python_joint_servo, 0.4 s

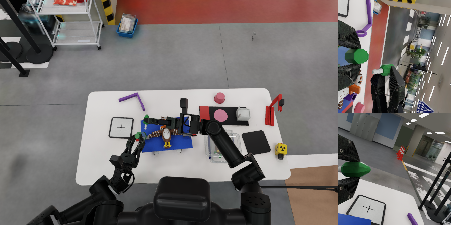R joints -39 -18 35 -85 -103 50 -9, 494 137 230, 25 93 -25, 33 -33 -89, 27. L joints 11 64 -40 -125 48 -26 30, 428 177 185, 95 -30 -11, -27 -93 26, 26. Camera 1 41 1280, 45 -2 -89, -3 -100 1
right.servo_j([-0.677, -0.314, 0.602, -1.489, -1.791, 0.879, -0.153])
right.gripper.move(0.027)
left.servo_j([0.186, 1.124, -0.698, -2.181, 0.844, -0.457, 0.529])
left.gripper.move(0.026)

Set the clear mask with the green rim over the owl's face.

right.servo_j([-0.683, -0.295, 0.614, -1.473, -1.779, 0.868, -0.153])
right.gripper.move(0.000)
left.gripper.move(0.000)
